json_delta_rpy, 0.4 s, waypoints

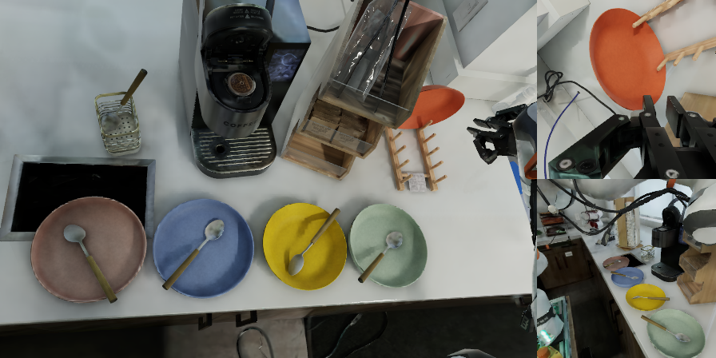R 665 -458 256, 65 0 -76, -64 55 -54, 19. Camera 300 201 864, 36 -27 -89, -10 -96 25

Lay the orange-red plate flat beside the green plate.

{"arm": {"position": {"x": 95.7, "y": -32.8, "z": -27.1}, "rotation": {"roll": -15.6, "pitch": -7.8, "yaw": 21.4}}}
